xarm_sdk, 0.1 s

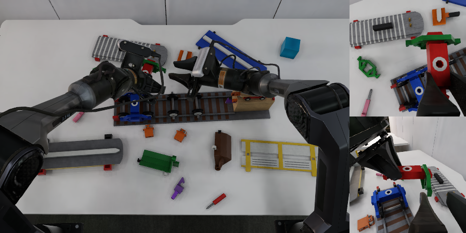R 448 -1 139, 34 91 -25, 94 -34 1, 34. L 410 95 148, 49 -17 -86, -35 -94 -2, 26. Camera 11 5 845, 38 0 -92, -2 -100 -1
right.set_servo_cartesian([447.9, -1.4, 139.2, 178.5, -75.7, 71.3])
right.set_gripper_position(290)
left.set_servo_cartesian([410.5, 94.8, 147.9, -179.0, -30.9, -20.8])
left.set_gripper_position(223)

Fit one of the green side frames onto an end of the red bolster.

right.set_servo_cartesian([445.6, -1.6, 140.1, 177.5, -75.3, 72.6])
right.set_gripper_position(288)
left.set_servo_cartesian([410.3, 94.6, 147.9, -179.0, -30.8, -20.8])
left.set_gripper_position(0)
